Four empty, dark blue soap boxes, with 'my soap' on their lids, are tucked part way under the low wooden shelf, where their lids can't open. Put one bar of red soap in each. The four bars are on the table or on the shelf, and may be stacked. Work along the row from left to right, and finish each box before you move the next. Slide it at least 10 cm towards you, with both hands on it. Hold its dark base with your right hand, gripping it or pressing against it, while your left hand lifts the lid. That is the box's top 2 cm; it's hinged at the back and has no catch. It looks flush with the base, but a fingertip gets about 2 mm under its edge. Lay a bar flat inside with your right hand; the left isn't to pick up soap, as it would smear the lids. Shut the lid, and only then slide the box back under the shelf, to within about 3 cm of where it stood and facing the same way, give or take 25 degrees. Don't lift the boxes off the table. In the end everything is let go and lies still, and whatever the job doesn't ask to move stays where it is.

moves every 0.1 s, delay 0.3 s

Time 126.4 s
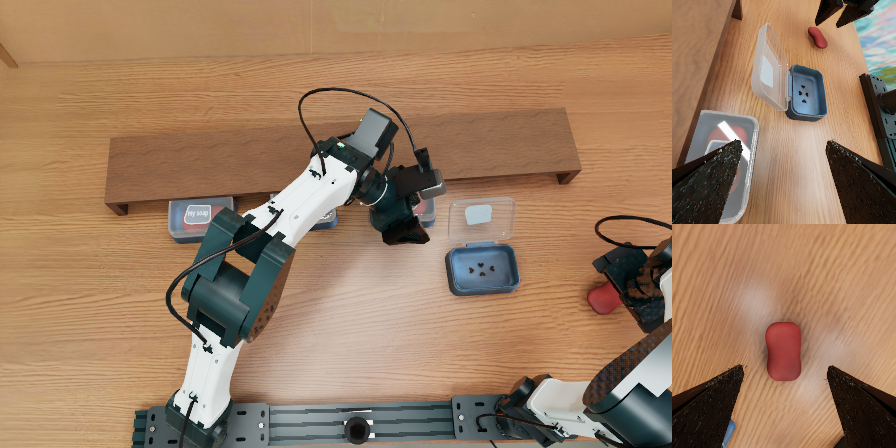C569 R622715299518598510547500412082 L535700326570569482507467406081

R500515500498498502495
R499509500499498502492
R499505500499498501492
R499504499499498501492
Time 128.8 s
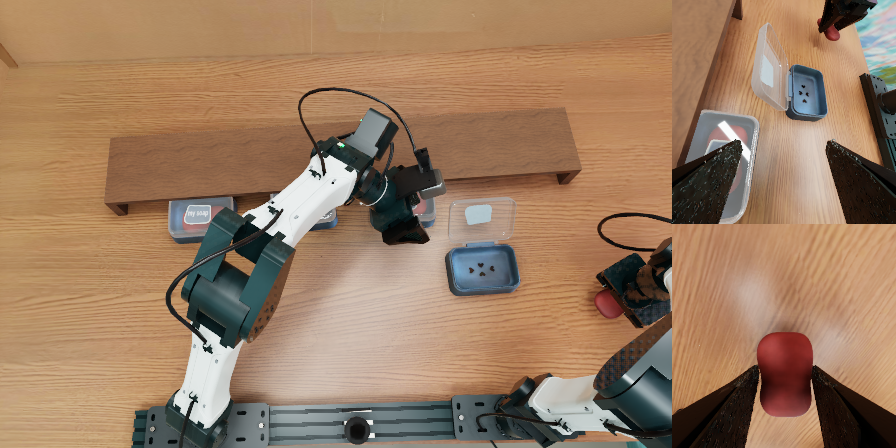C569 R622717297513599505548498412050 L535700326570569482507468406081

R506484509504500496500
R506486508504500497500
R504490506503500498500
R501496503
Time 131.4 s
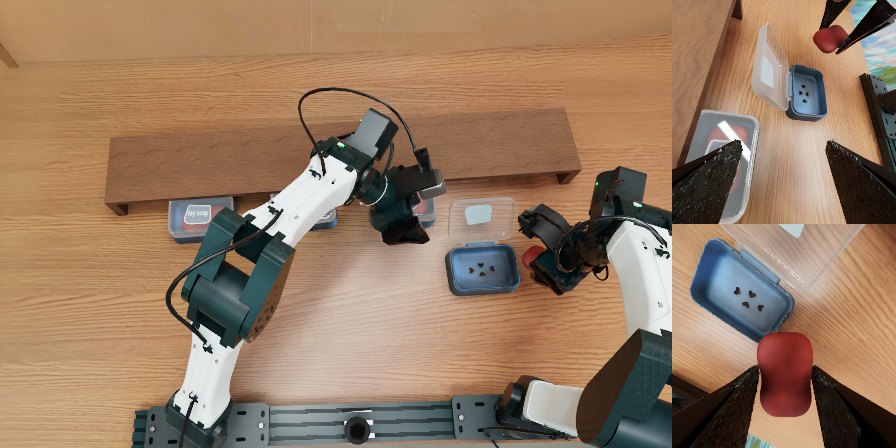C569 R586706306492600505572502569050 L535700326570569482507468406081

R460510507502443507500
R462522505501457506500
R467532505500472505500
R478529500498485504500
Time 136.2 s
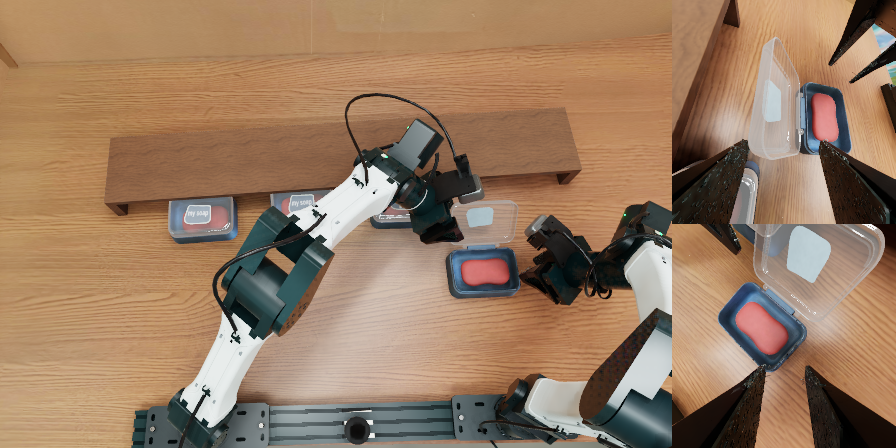C569 R582711306458587527574516565035 L551706327570571487508474404066

R496524500502521514492 L498510460531498506500
R494516500501510509492 L495517467530497506511
R496506498499506506492 L493518474529496506511
R501496502501503502492 L483504484521496505506
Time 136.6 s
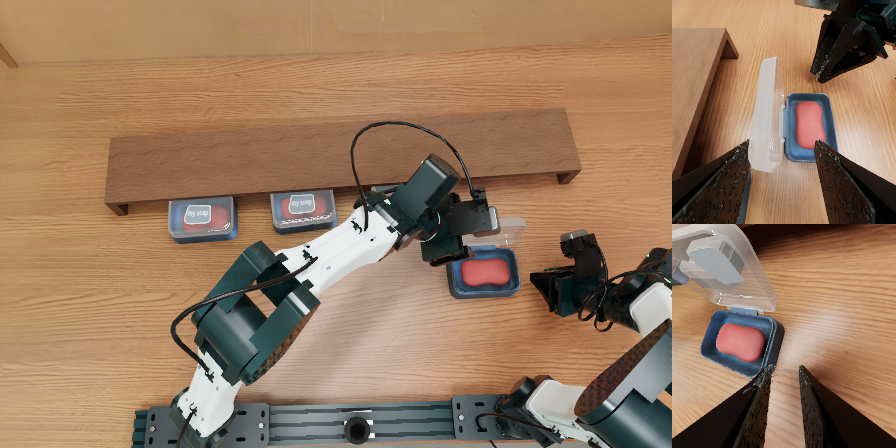C569 R586716306459577550591530528023 L555701316571570507506504400058

R503495504502502500493 L473489489513497505500
R504495503502501500495 L473479494503486500492
R504495503502501500495 L477477495495476496492
R503495502502500499495 L480489496485462494480
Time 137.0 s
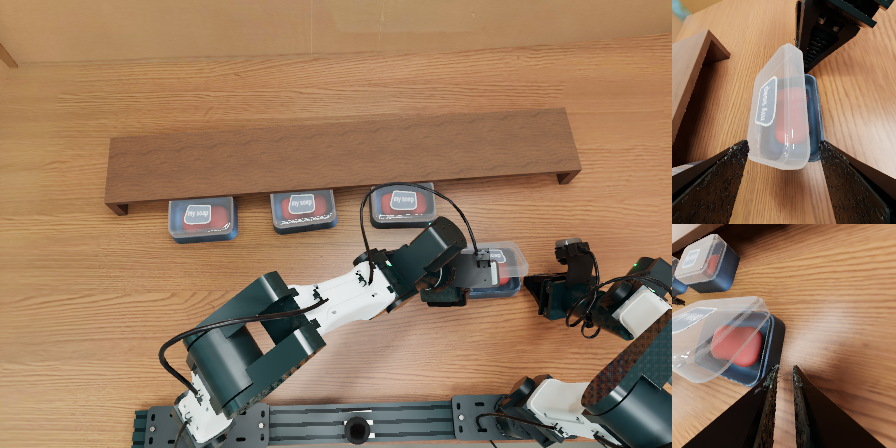C569 R584720306457575551590537521010 L553709306567570523505526404068

R504496502 L484499494478454492484
R504496502 L486504494476448489479
R504496502 L486504497476444487485
R503496502501500499506 L485504498478442484478
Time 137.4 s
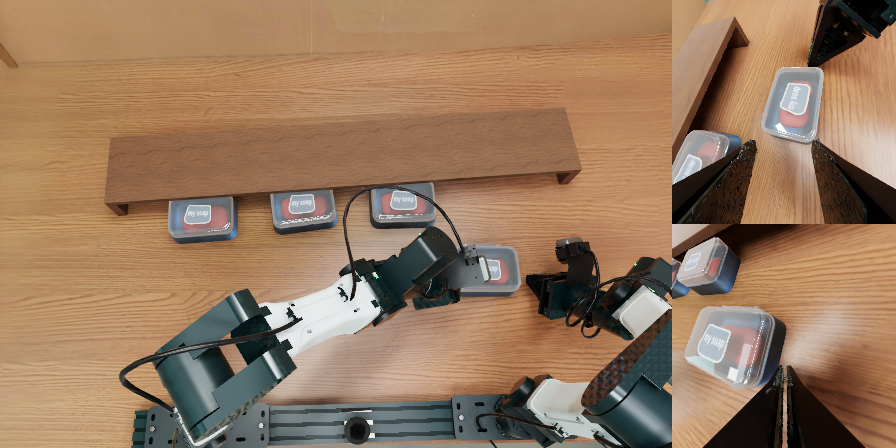C569 R584720306457574551590537521000 L548704305563571533527519406050

R503497503 L486503500480440482485
R503497503 L488505501483440480476
R502498502 L489508502485440479482
R502498502 L496516504491452483500
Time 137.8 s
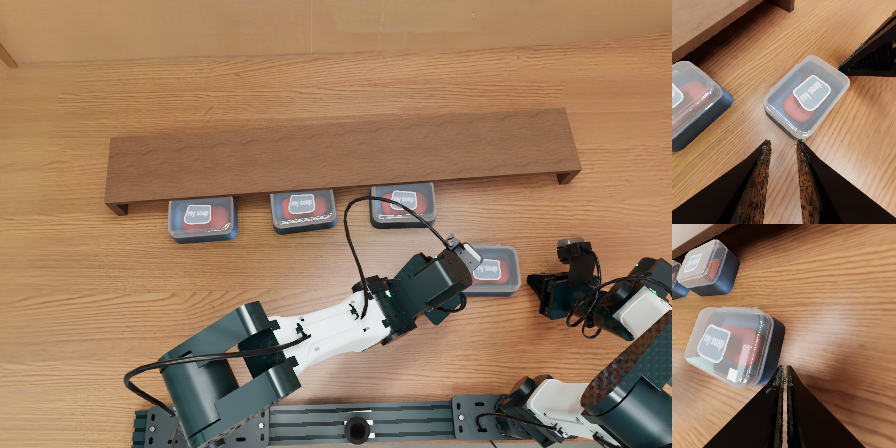C569 R585720306458574552591537521000 L546707302550575543571493430021

L501522505495463487500
L501516504499477492500
L501504503502486494500
L503493503504492495500
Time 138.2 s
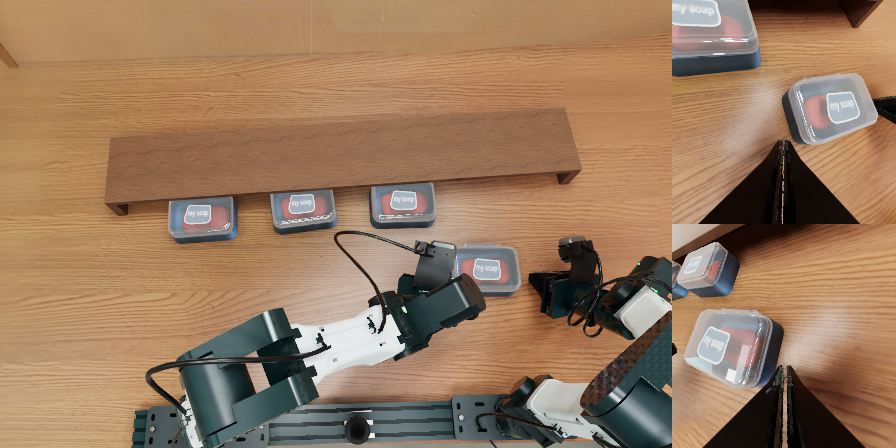C569 R585719307458574552591536521000 L544712302536577553593473476000

L503492502504496497500
L502493501504497498500
L503493501504498498500
L502494501503499499500
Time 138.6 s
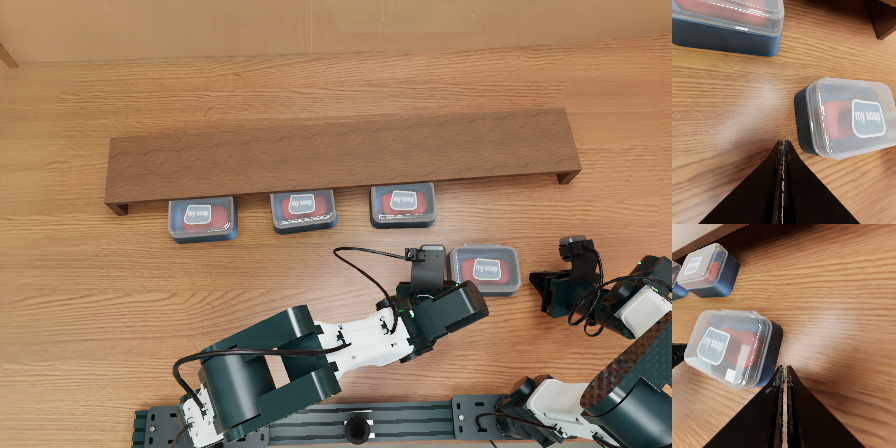C569 R585719307458574553591536522000 L544717303531577555594468490000

L500496501
L500497501
L501497500
L501498499
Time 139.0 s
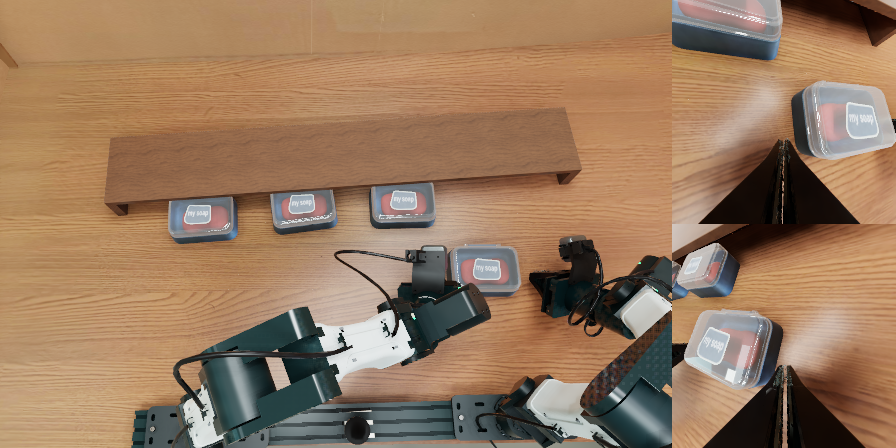C569 R585719307458574553591536522000 L544716303531575558594467491000

L501498499
L500498500
L500498500
L500498500
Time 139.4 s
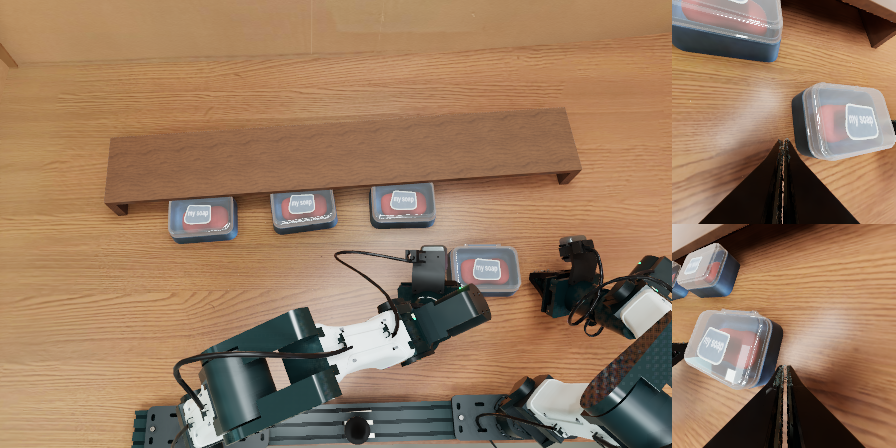C569 R585719307458574553591536522000 L544715303531575558594468491000

hold
hold
hold
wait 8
R496500498500502500500 L505501500500502500500
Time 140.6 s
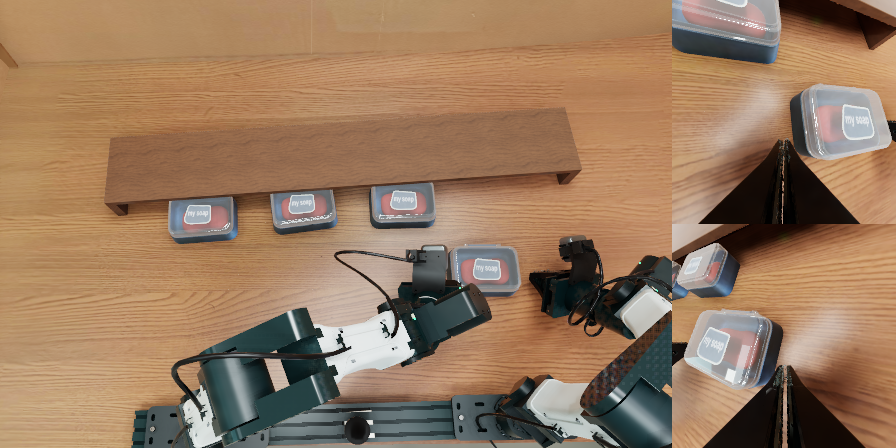C569 R585719307458574553591536522000 L544715303532575559594467491000

R492500496 L510500501500504500500
R484501492499505501500 L519499501500507500500
R477505488498506502500 L528499501500509499500
R470506487497504507500 L534499497499510496500
R467507488495501511500 L535504492498511494500
R474508491496500510500 L525510491497509497500
